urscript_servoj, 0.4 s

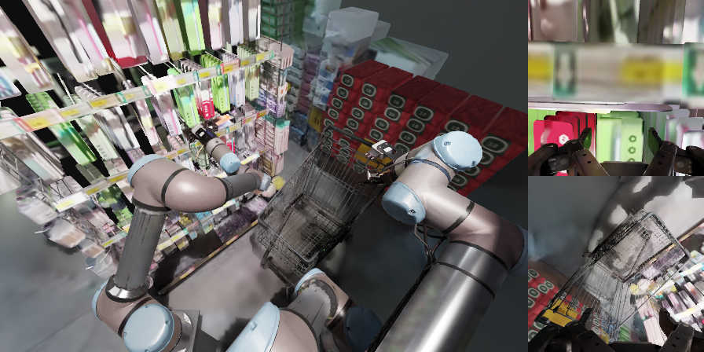R joints 44 -126 110 -94 -70 -41, 373 -364 1042, 47 1 -88, 1 100 1, 87. L joints 61 -47 85 -238 -22 20, 759 314 992, 75 64 14, -65 76 0, 77. Camera -74 3 1575, 66 -2 -75, 0 -100 3
servoj([0.7632, -2.2067, 1.9271, -1.6319, -1.2227, -0.7210]) # right
rq_move(1) # right
servoj([1.0652, -0.8188, 1.4823, -4.1600, -0.3775, 0.3435]) # left
rq_move(30) # left

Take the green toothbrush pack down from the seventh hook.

servoj([1.0653, -0.8171, 1.4804, -4.1626, -0.3782, 0.3457]) # left
rq_move(197) # left
